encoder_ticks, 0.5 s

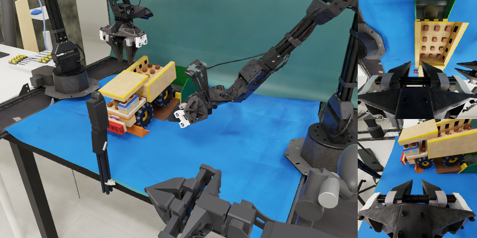R joints 23 3 49 41 -27 -25, -108 -57 101, -4 87 -50, 100 3 -4, 24. L joints -7 -9 18 4 83 -97, -23 170 202, 7 2 -100, -1 -100 -2, 31. Camera -777 -448 546, 75 42 -51, 49 -87 0
2312,2084,2610,2515,1743,1766,24,1974,1948,2250,2090,2987,947,31

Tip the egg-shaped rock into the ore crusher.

2312,2083,2617,2508,1749,1768,24,1972,1945,2240,2089,2989,953,32
